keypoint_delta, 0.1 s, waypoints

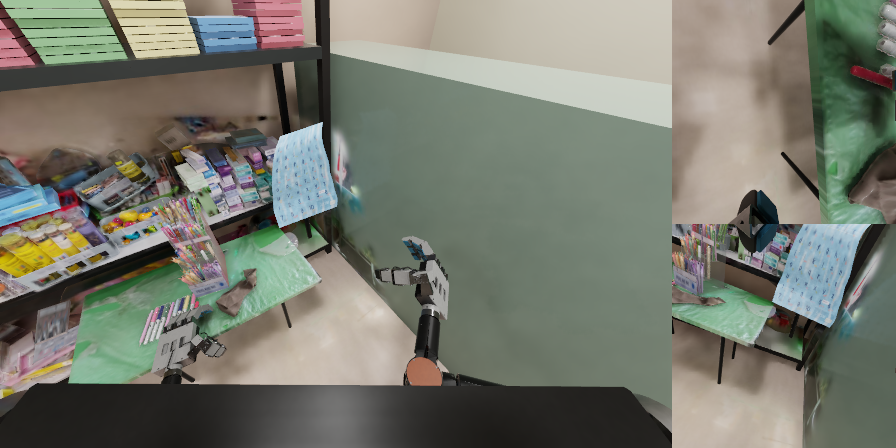R 169 565 404, -72 57 40, -67 -40 -63, 140, tips -102 -33 150, -162 -198 129, -134 -218 126, -104 -235 124. L -429 851 296, 16 99 5, -78 10 61, 140, tips -104 38 147, -155 202 129, -124 217 129, -93 231 129. Base. Camera 885, 0 69 73, 100 -1 0

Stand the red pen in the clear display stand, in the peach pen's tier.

R500500500503501503496498497t500500500i501501501m501501501r501501501 L500503500497500504503500497t500500500i500499500m500499500r500499500 B500500499
